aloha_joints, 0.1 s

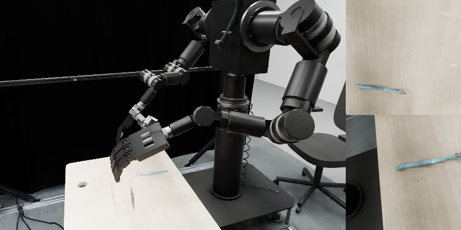R joints 134 -98 -120 -53 -4 58 55, 511 -64 200, 31 86 -41, 7 -45 -89, 117, tips -38 84 167, 68 210 227, 64 238 202, 64 257 170. L joints 53 71 122 75 -12 -36 126, 571 218 271, 33 -93 -13, -48 -28 83, 117, tips -34 -90 165, 53 -218 212, 49 -244 186, 47 -262 154. Camera 787 1213 804, -31 -89 -34, -94 33 0
[0.925, 1.246, 2.127, 1.310, -0.203, -0.627, 2.204, 0.96, -0.034, -0.090, 0.165, 0.053, -0.218, 0.212, 0.049, -0.244, 0.186, 0.047, -0.262, 0.154, 2.341, -1.713, -2.094, -0.932, -0.075, 1.008, 0.962, 1.00, -0.038, 0.084, 0.167, 0.068, 0.210, 0.227, 0.064, 0.238, 0.202, 0.064, 0.257, 0.170]

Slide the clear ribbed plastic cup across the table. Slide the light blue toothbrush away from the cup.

[0.915, 1.238, 2.137, 1.308, -0.239, -0.640, 2.216, 0.96, -0.034, -0.091, 0.165, 0.053, -0.218, 0.212, 0.049, -0.244, 0.186, 0.047, -0.262, 0.154, 2.334, -1.714, -2.099, -0.934, -0.062, 0.995, 0.952, 1.00, -0.037, 0.084, 0.167, 0.068, 0.210, 0.227, 0.065, 0.238, 0.202, 0.064, 0.257, 0.170]
